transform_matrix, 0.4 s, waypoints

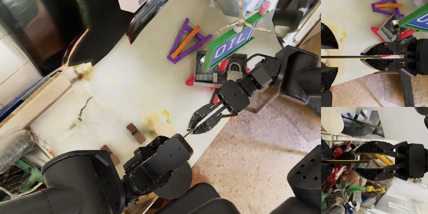R 269 -177 232, -6 99 -9, 98 7 17, 4. L 257 -97 259, 18 -58 -79, -98 -7 -17, 27. Camera 146 6 1040, 25 -18 -95, -57 -82 0
right matrix: -0.179 0.982 -0.058 0.269 0.080 0.074 0.994 -0.177 0.981 0.174 -0.092 0.232; gripper: 0.004
left matrix: -0.042 -0.982 0.184 0.257 -0.809 -0.074 -0.583 -0.097 0.586 -0.173 -0.792 0.259; gripper: 0.027

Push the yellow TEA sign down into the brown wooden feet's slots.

right matrix: -0.180 0.982 -0.059 0.269 0.078 0.074 0.994 -0.177 0.981 0.174 -0.090 0.232; gripper: 0.000
left matrix: -0.039 -0.982 0.184 0.257 -0.809 -0.077 -0.582 -0.098 0.586 -0.172 -0.792 0.257; gripper: 0.000
